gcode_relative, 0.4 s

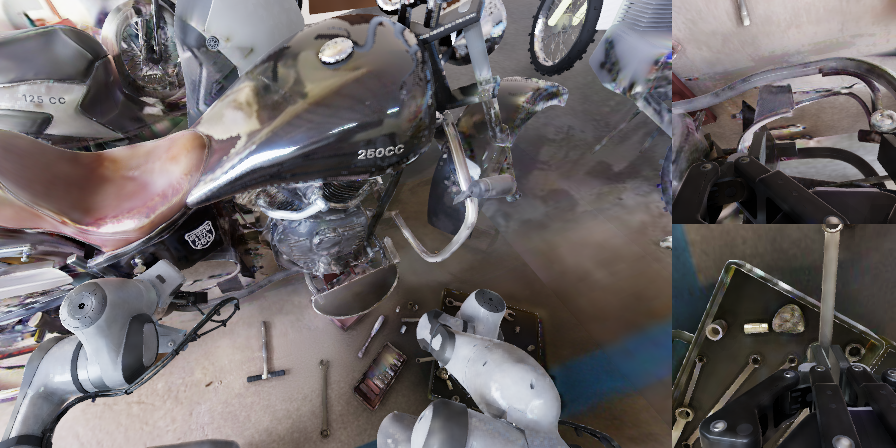R 271 -414 117, -3 2 -100, 100 10 -2, 10. L 353 313 404, 48 0 -88, -1 100 0, 89. Camera -48 -56 1146, 64 -2 -76, -5 -100 -1

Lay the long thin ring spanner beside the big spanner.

T1 G91 G1 X17.6 Y108.8 Z0.4 A0.7 B2.1 C21.0 S0.0
